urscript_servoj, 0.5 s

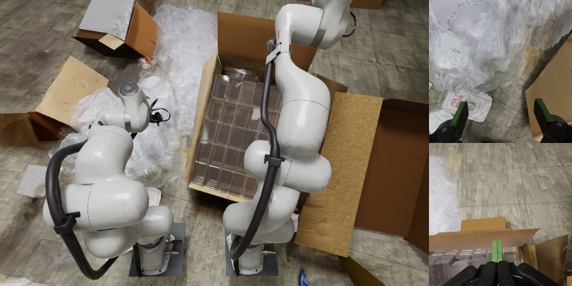R joints -11 -1 -7 -75 2 123 1, 655 -420 919, 73 -19 -66, -27 -96 -2, 0. L joints 5 -21 0 -144 3 138 -10, 478 266 473, 24 5 -97, 26 -97 1, 91. Camera -196 -41 1380, 54 -2 -84, 0 -100 2
servoj([-0.1897, -0.0101, -0.1200, -1.3086, 0.0397, 2.1468, 0.0098]) # right
rq_move(255) # right
servoj([0.0923, -0.3665, -0.0070, -2.5200, 0.0438, 2.4005, -0.1729]) # left
rq_move(0) # left

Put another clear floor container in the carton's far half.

servoj([0.2163, -0.3807, 0.0363, -2.6132, 0.1158, 2.4588, -0.2685]) # left
rq_move(1) # left
